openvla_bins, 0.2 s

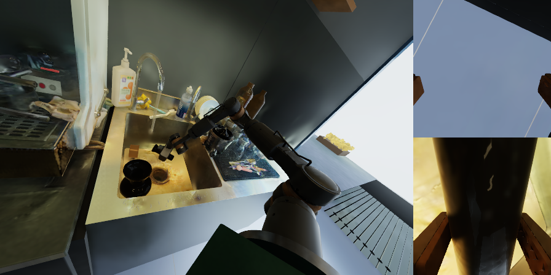R -272 107 884, -42 40 82, 35 -76 55, 37. L -732 691 158, -68 40 61, 59 -19 78, 72. Base. Head -55 45. Camera 457, 41 -75 -52

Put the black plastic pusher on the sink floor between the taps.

112 115 141 158 99 97 0 128 128 128 128 128 128 255 128 128 128 128 128
